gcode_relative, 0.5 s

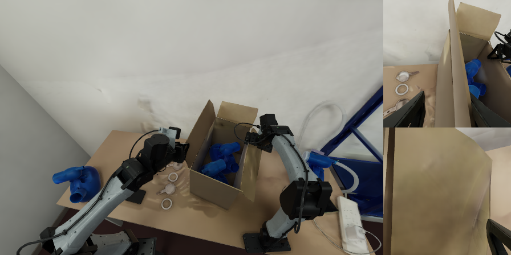R 409 -335 223, 44 0 -90, -36 -91 -18, 92. L 308 50 385, 75 -49 -44, -43 -87 24, 46. Camera -69 9 880, 69 0 -72, -4 -100 -3

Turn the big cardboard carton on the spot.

T1 G91 G1 X-51.0 Y2.1 Z-0.8 A5.3 B5.6 C-14.1 S91.1
T2 G91 G1 X56.0 Y4.6 Z2.2 A1.7 B-0.9 C-7.4 S45.5
